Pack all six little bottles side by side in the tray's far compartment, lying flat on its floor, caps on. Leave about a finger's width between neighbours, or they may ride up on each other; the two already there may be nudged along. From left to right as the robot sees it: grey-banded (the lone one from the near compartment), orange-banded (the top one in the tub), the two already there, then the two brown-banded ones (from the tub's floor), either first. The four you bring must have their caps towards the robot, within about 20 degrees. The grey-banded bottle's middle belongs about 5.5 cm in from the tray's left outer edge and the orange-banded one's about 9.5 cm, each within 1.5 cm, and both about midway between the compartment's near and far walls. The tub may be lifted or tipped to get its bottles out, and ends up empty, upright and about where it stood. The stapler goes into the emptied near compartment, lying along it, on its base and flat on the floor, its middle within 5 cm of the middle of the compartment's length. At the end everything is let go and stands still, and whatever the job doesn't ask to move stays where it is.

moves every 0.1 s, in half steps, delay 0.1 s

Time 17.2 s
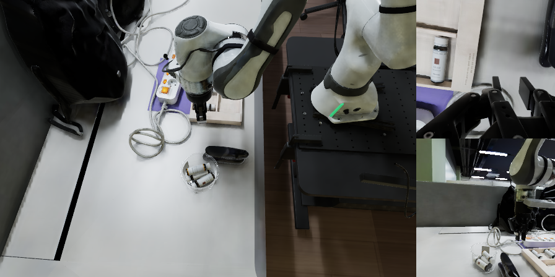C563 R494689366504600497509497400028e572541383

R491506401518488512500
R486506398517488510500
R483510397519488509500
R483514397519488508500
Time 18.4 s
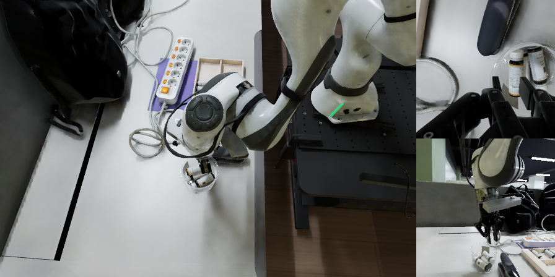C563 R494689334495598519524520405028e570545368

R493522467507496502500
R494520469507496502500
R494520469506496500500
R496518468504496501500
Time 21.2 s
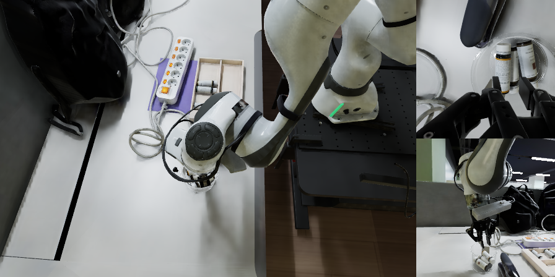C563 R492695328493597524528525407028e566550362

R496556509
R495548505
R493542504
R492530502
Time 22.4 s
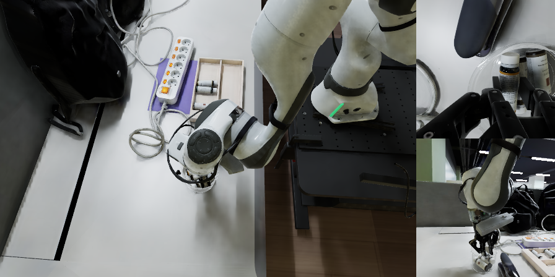C563 R492706331494597524529525407028e561555359

R492516500
R493512498
R493510496
R493510496
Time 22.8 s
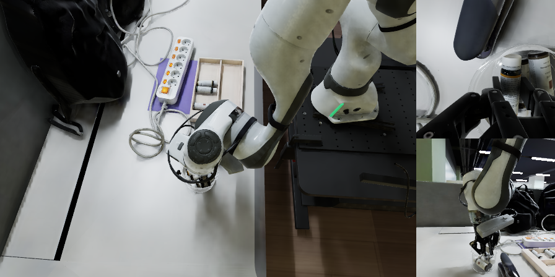C563 R492707332494597524528525407028e560555359

R493510496
R493510498
R496508499
R498504499
hold
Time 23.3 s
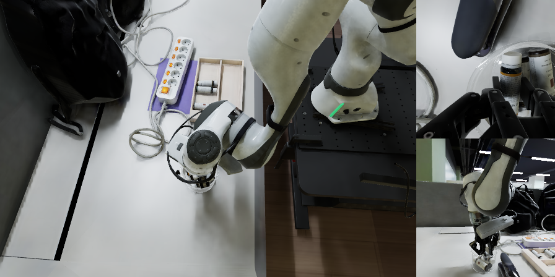C563 R491708332493597524528525407028e559556358

hold
hold
hold
R502500499500498500472
R502500501500498500472
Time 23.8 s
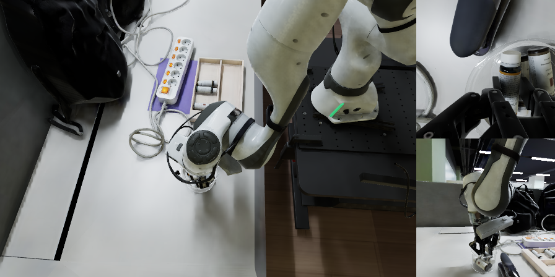C563 R491708331493597523528524407026e559556358

R501500502500498500475
R501500502500500500477
R501500502500500500477
R502500501500500500477
R507486494
R511470487498498501490
R513448480497498503490
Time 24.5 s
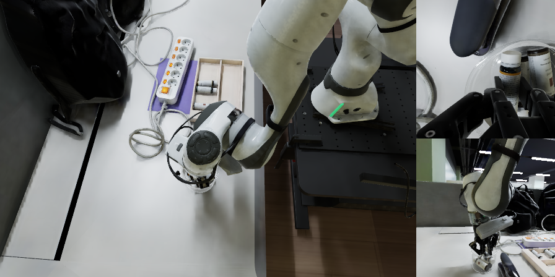C563 R491708331493597523529524407023e559556359

R514426476495498503490
R515402479494502502490
R518386489495506497490
R522384521494512491490
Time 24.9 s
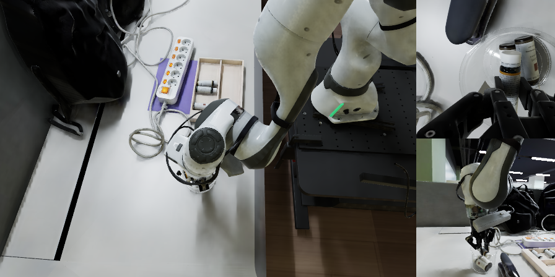C563 R490701327490597520529522407023e562553361

R525388549491516488490
R527422580490514486490
R532454599491512488490
R536480604491510488490
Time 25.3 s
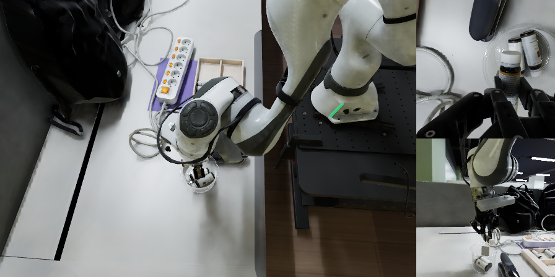C563 R489687332493598518522519404023e568546368

R537492577493506489490
R531494572491506490490
R527492572490506492490
R524492583490508492490
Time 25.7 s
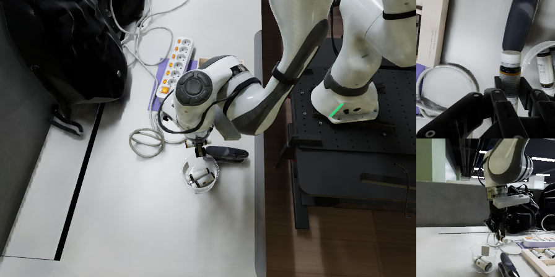C563 R492687346499599516517516403023e570543374

R522490567490506494490
R521490571490506494490
R521490573488506493490
R522490583488506493490
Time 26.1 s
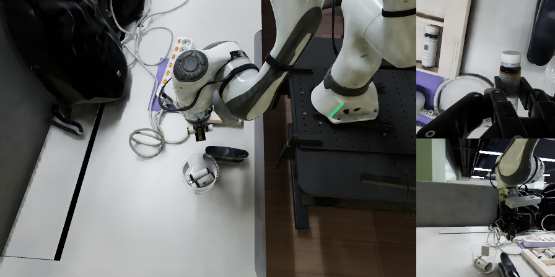C563 R493688358502599514513514402023e571542378

R520490567490506494490
R518490570490506494490
R520490569490506494490
R519490580488508495490
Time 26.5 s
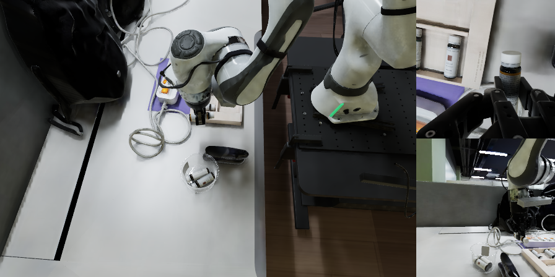C563 R494688370506599512509511401023e572541381

R519490563491506496490
R518490568490506494490
R518492570490506494490
R518494578488508493490
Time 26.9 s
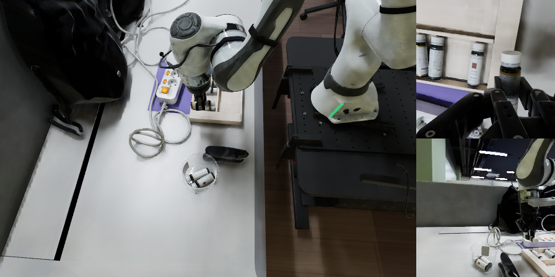C563 R494689382509599509505509401023e572541385

R518492561490506494490
R519504563490508492490
R520514559489510490490
R519524557489510488490
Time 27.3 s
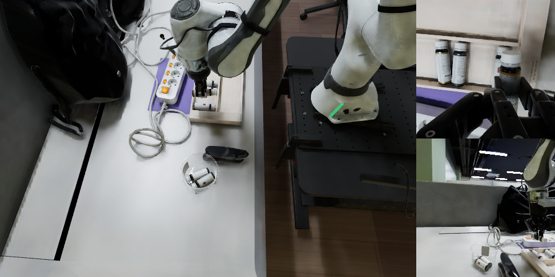C563 R495689393511599506500506400023e571541388

R515524548489508490490
R509530533492506492490
R502534516492504492490
R497534505492504494490
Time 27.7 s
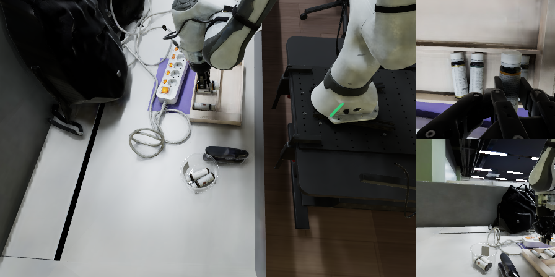C563 R498693402515599503496504400023e568542390

R494534502493504496490
R492528502493502498490
R492524502493502498490
R492520500493502498490
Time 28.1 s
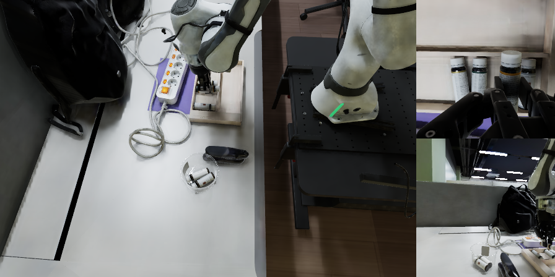C563 R499698403517598502493503400023e564544390

R490520501494502500490
R489520499494502500490
R491516496494502500490
R491510496
